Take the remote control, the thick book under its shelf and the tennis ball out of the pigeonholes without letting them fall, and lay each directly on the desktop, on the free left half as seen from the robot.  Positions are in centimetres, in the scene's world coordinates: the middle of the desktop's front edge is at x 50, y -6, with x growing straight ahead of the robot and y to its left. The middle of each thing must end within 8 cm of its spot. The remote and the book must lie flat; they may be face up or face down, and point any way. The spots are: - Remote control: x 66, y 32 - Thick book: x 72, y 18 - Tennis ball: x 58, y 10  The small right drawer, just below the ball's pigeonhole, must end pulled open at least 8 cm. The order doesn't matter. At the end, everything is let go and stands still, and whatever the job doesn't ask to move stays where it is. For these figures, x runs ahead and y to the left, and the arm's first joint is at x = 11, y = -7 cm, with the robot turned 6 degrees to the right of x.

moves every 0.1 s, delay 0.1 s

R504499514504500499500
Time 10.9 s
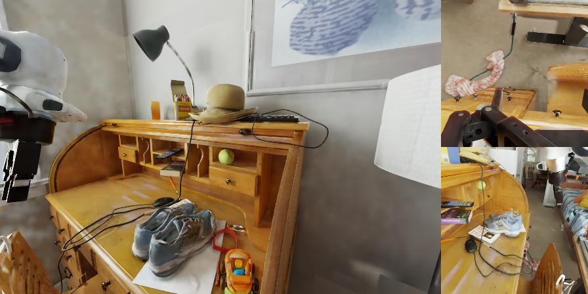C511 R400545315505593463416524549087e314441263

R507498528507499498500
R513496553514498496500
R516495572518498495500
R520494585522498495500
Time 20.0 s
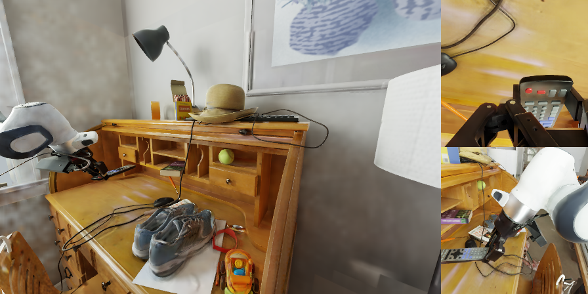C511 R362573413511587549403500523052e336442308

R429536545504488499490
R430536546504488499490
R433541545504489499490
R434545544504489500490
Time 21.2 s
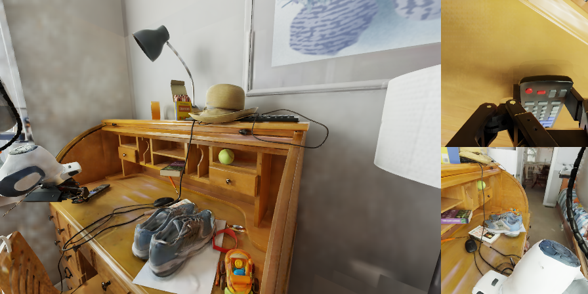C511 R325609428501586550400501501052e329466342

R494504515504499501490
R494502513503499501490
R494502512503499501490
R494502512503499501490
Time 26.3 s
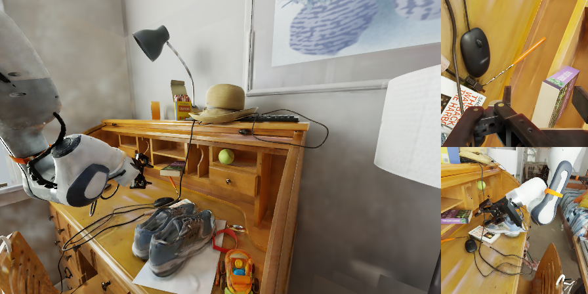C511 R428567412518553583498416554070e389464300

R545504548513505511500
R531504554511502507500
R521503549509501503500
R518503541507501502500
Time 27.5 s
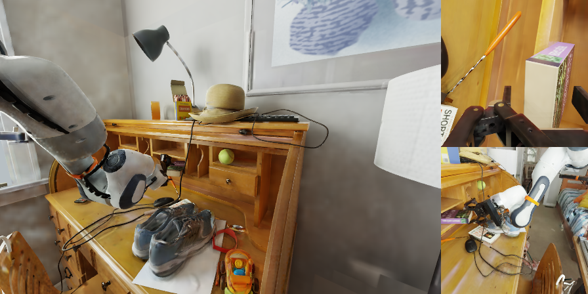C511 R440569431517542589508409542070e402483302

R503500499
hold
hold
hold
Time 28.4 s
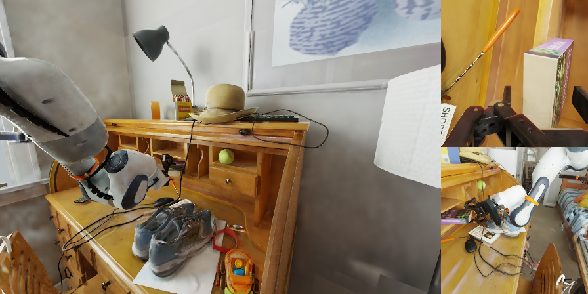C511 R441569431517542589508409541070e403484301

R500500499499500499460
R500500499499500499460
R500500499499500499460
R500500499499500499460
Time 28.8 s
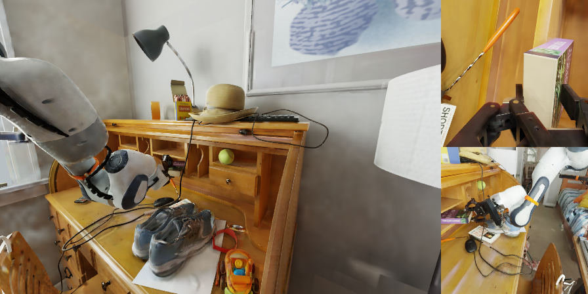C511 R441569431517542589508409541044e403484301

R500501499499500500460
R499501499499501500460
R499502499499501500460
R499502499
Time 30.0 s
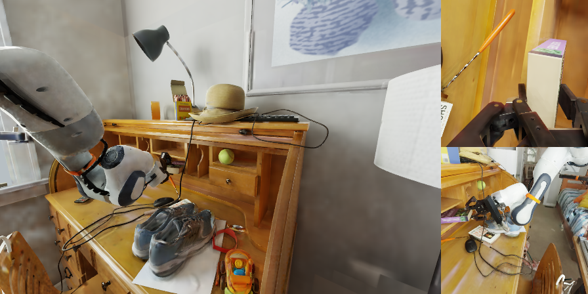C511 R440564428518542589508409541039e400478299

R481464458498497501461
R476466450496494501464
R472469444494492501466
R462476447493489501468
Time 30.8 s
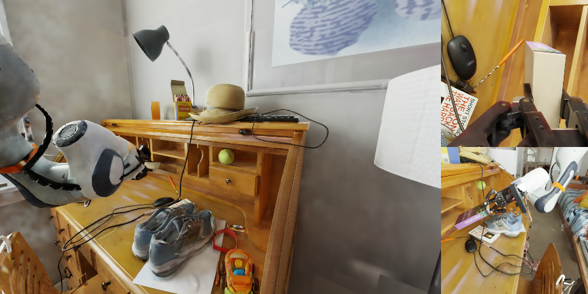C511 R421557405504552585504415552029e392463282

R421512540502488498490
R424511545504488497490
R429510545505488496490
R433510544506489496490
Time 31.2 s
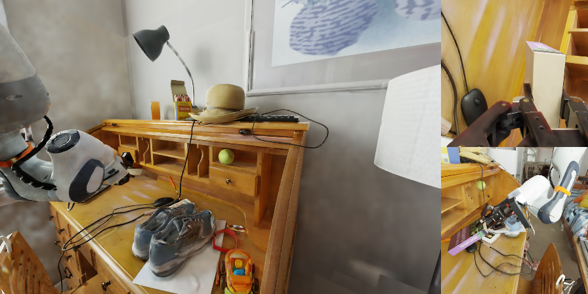C511 R395567416493556583499417556029e390463294

R435511544506489497490
R436513545507490498490
R436516546508490499490
R447522542508491499490
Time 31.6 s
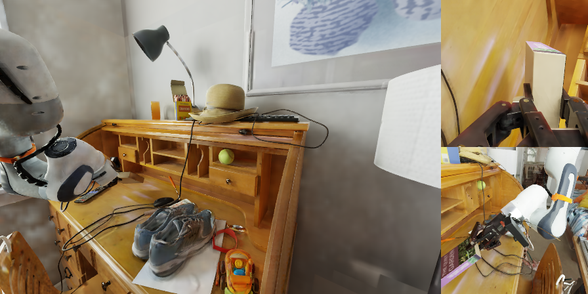C511 R374576426486558581492418557029e387467309

R458528539508493500490
R476530533509496500490
R489531528509497500490
R497525523509499500490
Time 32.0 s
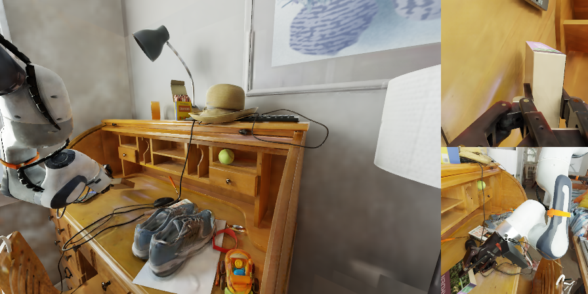C511 R362588431481558579488419557029e387475321

R501518521509500501490
R501510518507499501490
R499507516505499500490
R499506514504498500490
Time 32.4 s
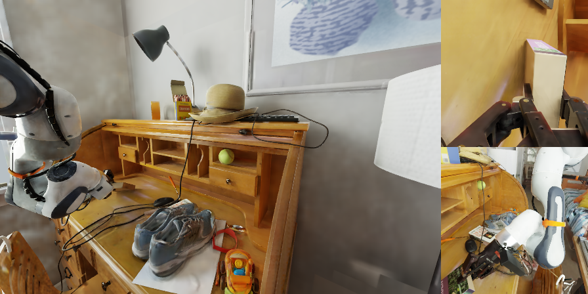C511 R363591433482554582489416553029e390482324

R498505513503498500490
R497505512503498500490
R497505512503498500490
R497505512503498500490
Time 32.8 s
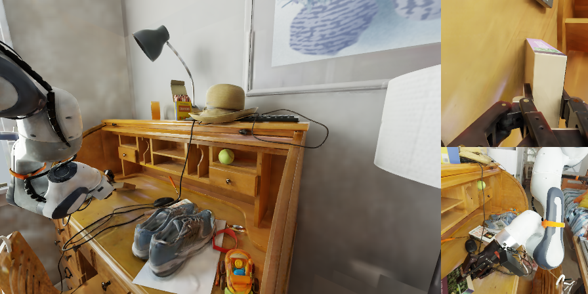C511 R364591433482554583488416552029e390483325

R497505510
R496504507
R495504504
R495503501
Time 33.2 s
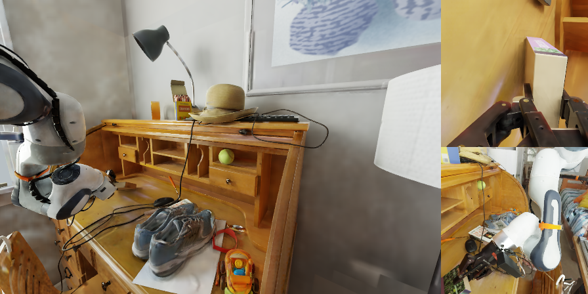C511 R364592436482551584488414550029e391486325

R496502499
R496501498
R497501497
R497501497
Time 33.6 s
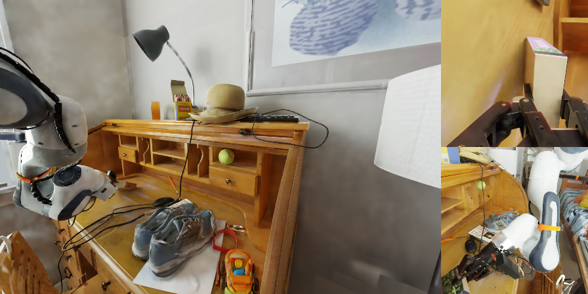C511 R364592437482550584488414549029e392487326

R497501497
R497501496
R497501496
R497501496
R497501496
R497507496495500500540
R497513496492500499540
R497519496489500499540
R500513499490501498540
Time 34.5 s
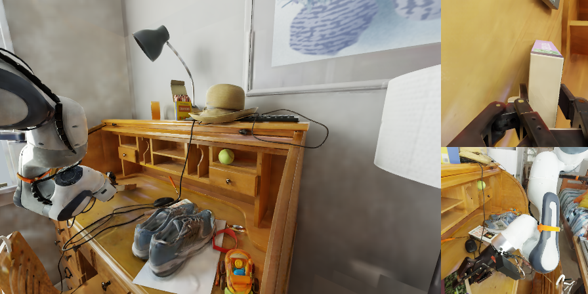C511 R362598435480556580487417555047e391487327

R504507499492501497540
R506503498492502497530
R510496490495502497521
R512491482497502497512
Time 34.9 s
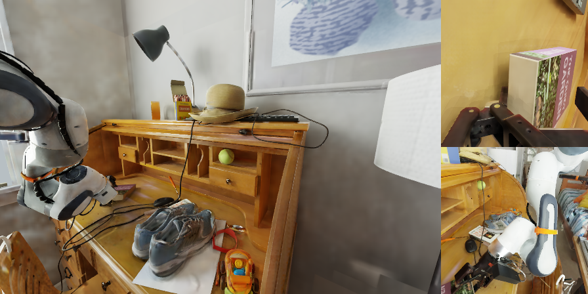C511 R361603436480562576485421560085e390488329

R514492473497503498500
R515493467497503498500
R514492469497503499500
R512492473497502499500
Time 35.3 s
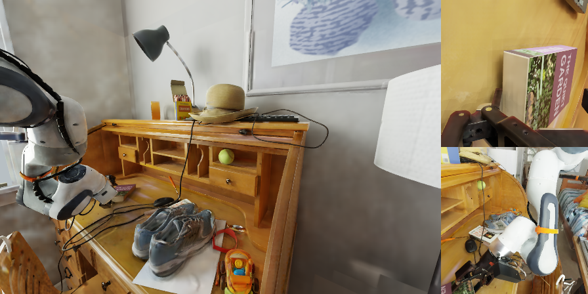C511 R362603434481563576485422561087e389486328

R510492477498502499500
R507492481
R506492482
R506492483
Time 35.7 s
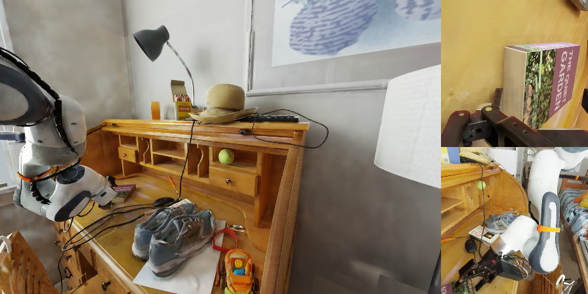C511 R363603432482563575485422561087e390485327

R506492483
R506492484
R504492489
R501492495
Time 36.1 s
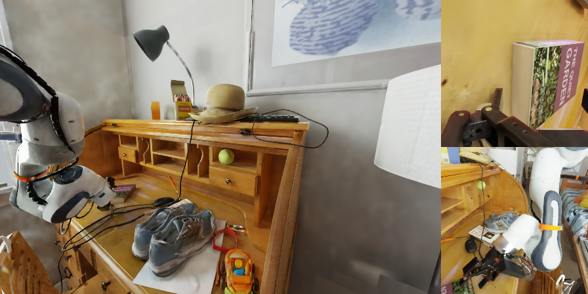C511 R365603428483565574485424563087e390484326

R498491502
R497493505
R497495506
R497497506
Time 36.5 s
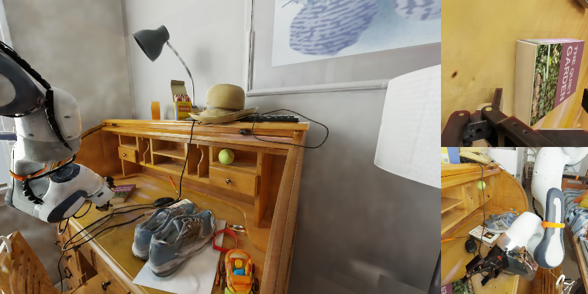C511 R365601427483565574484424563087e389481325

R497499505
R498500504
R500500504
R501501503
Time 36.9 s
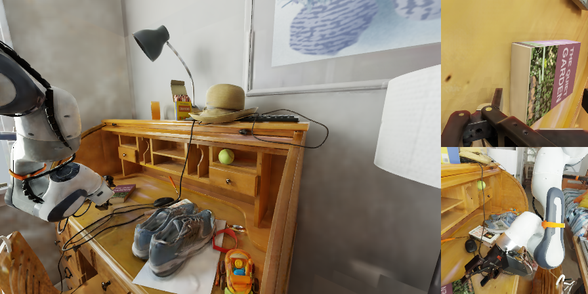C511 R364601427483564574485424563087e389481325

R501501503
R501501503
R501501503
R501501502
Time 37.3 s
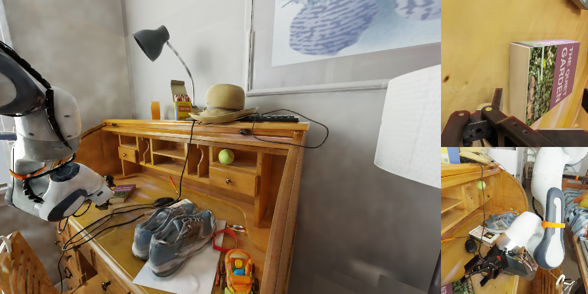C511 R364601428483564575485423563087e389481325

R500502501
R500502500
R500502500
R500502500
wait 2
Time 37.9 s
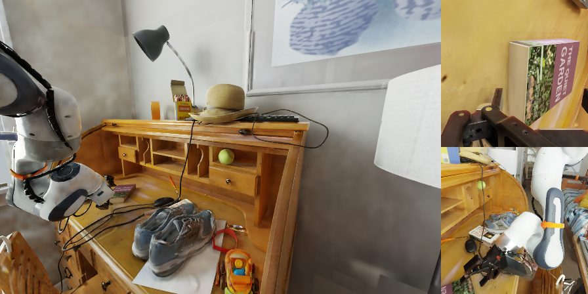C511 R365601428483564575486423563087e389482325

hold
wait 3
R501486497
R502473494
R511451486500501496500
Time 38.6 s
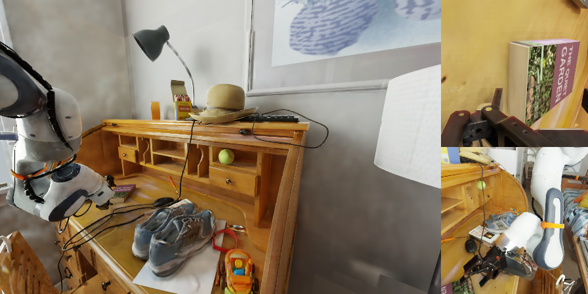C511 R365600429483563575486423562087e388479324

R520435475499503493500
R536429461498507486500
R547431449497510480500
R555435442497513475500
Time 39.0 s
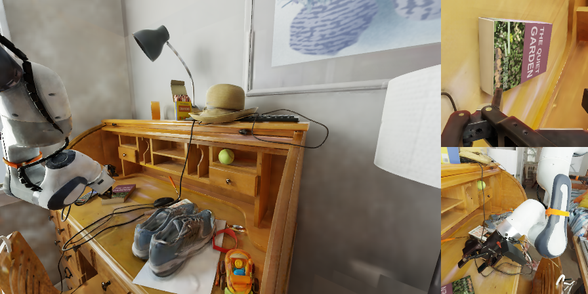C511 R374582426493561579482422560087e382467317

R558437440497514472500
R562441440496512470500
R563444442496511470500
R566448444495508471500
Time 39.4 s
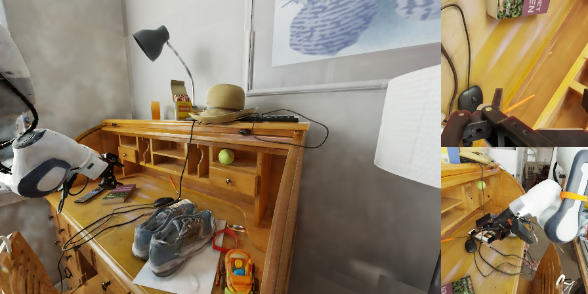C511 R394566412521560577470429563087e367451310

R568453446495506472500
R571459448493503473500
R574465450492501474500
R575469451491499475500
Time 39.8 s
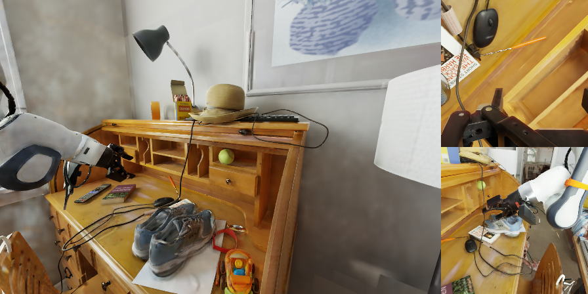C511 R416553399541555573456442568087e358445303

R575472454491497476500
R577472457490496476500
R578472460490495476500
R579474465491494475500
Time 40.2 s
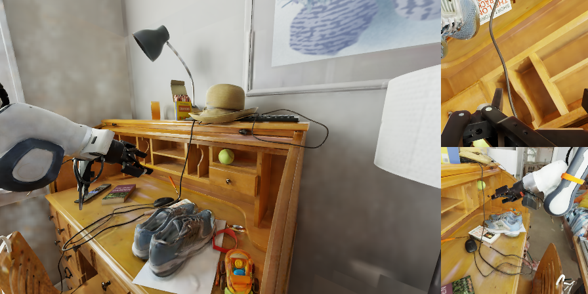C511 R440544385553549569444460572087e360444297

R581477471491493475500
R584485482493491476500
R587491492494489476500
R584498503496488479500
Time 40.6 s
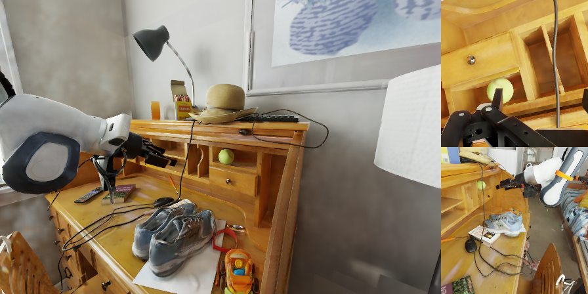C511 R464535377561540568433480571087e368447295

R580504511497487480500
R568507516498487483500
R559508519499488485500
R547508517500490488500
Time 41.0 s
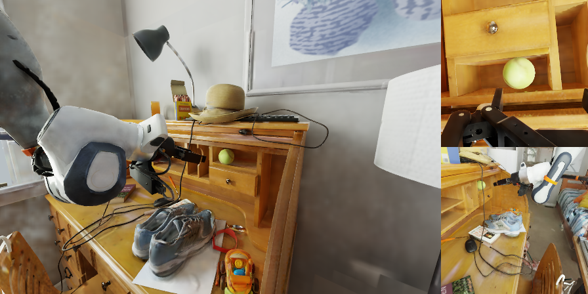C511 R484535379560532574424494564087e384457294

R537506514500492490500e538536493
R524504508500494493500e526525492
R514502504500495496500
R507501500499497497500
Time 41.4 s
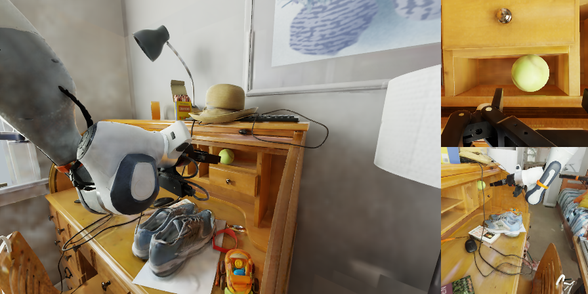C511 R493537383558528577420498560087e392465294

R503500499499498498500
R501500499498498498500
R500501499498498499500
R501502498
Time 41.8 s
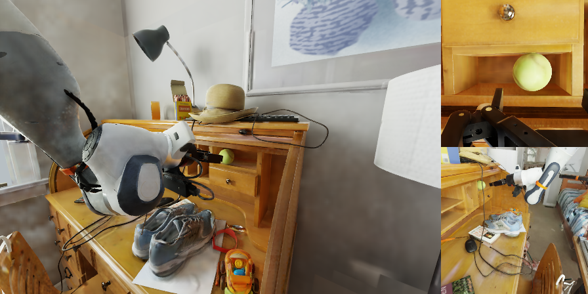C511 R493536383557527578419499559087e394466293

R501503497
R502503498
R501503500
hold
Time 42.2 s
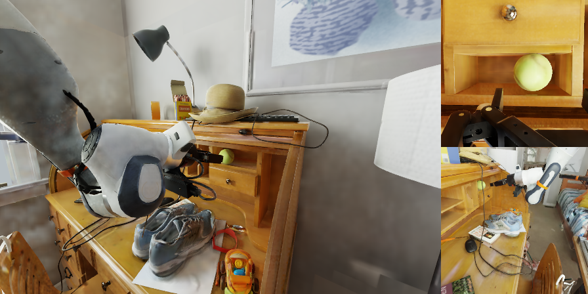C511 R493537382556527578419500559087e394467293

hold
hold
hold
hold
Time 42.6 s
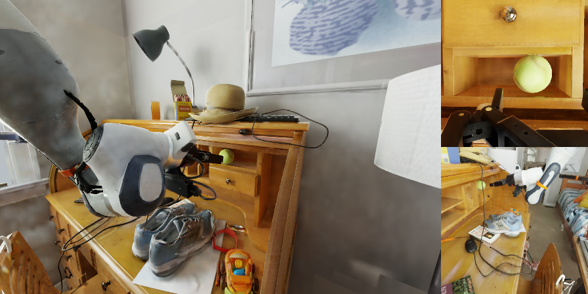C511 R493537383556528578419500559087e394467293

hold
R506502510501503499500
R513505522502506498500
R522508535503508497500
R527512545504508497500
R529512546505505497500
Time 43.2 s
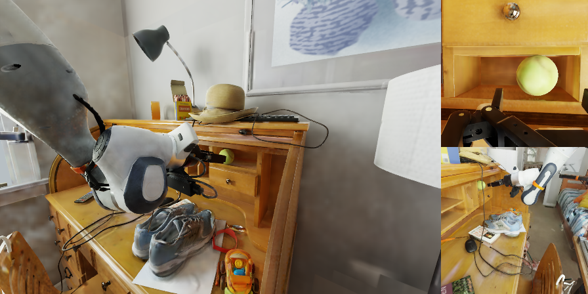C511 R498538389561526575422501563087e396471297

R532511541505504497500
R532508530504503497500
R530506522503503497500
R522503513503502498500
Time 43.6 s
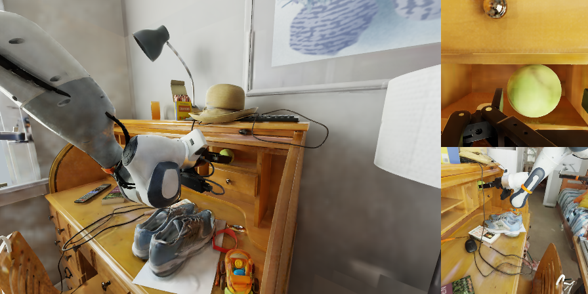C511 R504541400563523574423501564087e399479303

R514501508502502499500e507515502
R508500505
R505499503
R504499500
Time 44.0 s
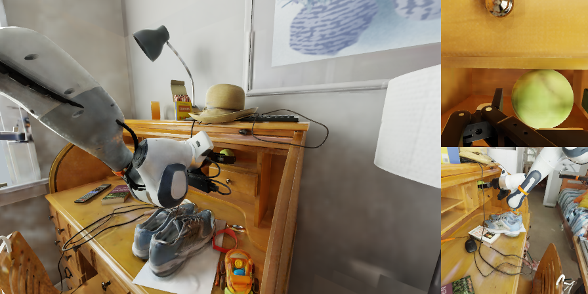C511 R507542402563522575424501564087e401482304

R503500499
R502501499
hold
hold
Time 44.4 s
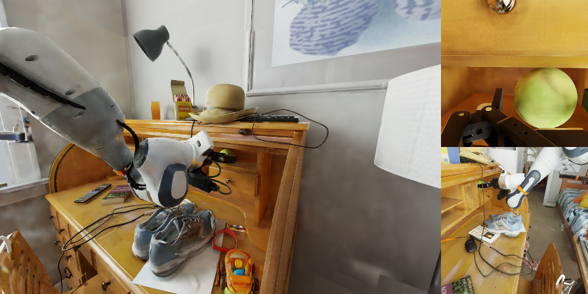C511 R508541402564521574424500565087e401483304

hold
hold
hold
R500500500500500500460
